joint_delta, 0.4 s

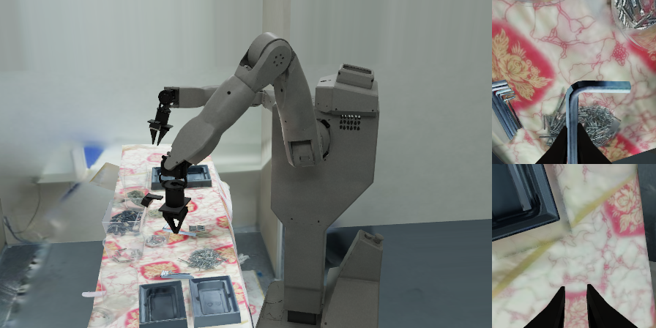R joints -93 -44 86 88 -8 -38 76, 694 -146 130, 24 17 -96, 96 6 26, 18. L joints -9 154 -41 -113 117 33 31, 351 585 102, 4 -5 -100, -5 -100 5, 8. Torso joints -518. Base. Head 22 56. Camera -176 2013 866, 20 -92 -34, -98 -21 0

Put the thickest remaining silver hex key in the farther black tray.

R500497500422485523533499 L518514554448504495466495 B500500500
